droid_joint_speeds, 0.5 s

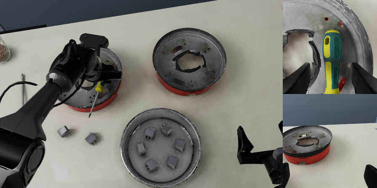R joints 0 1 0 3 19 0, 197 -303 188, 98 4 -20, 2 -100 -8, 100. L joints -20 124 -96 2 48 -7, 457 95 99, 36 -12 -93, -33 -94 0, 53. Camera 14 -12 852, 43 -1 -90, -12 -99 -4

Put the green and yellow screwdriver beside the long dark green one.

[0.00, 0.00, 0.00, 0.00, 0.00, 0.00, 0.00, 0.00, 0.08, 0.04, 0.01, -0.13, -0.01, 0.48]
